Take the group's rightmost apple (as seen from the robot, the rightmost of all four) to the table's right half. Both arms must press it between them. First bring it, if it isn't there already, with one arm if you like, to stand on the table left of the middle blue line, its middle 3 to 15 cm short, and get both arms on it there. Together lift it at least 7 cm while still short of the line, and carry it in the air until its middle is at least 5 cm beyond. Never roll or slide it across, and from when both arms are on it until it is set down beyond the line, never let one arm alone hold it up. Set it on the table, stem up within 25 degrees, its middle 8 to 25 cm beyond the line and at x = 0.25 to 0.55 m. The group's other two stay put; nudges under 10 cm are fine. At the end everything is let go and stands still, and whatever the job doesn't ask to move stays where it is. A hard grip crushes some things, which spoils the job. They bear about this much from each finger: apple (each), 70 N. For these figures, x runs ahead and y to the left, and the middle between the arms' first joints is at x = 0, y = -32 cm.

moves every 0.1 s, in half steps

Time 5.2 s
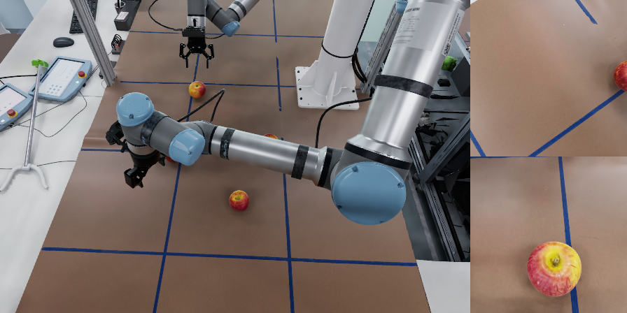C555 R460731530498586450400500505088 L438701375488599509562500579087

L457568709509556509500
L468590782515572511500
L481570723513554509500
L499588791519568510500
L508566728517552508500
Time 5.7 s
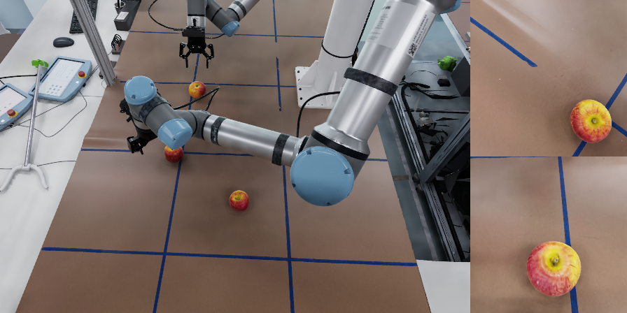C555 R460731530498586450400500505088 L434712412488597520584499555087

L531580790523566510500
L531560724519550506500
L558570776523562508500
L550552710519546506500
L576558752525554508500
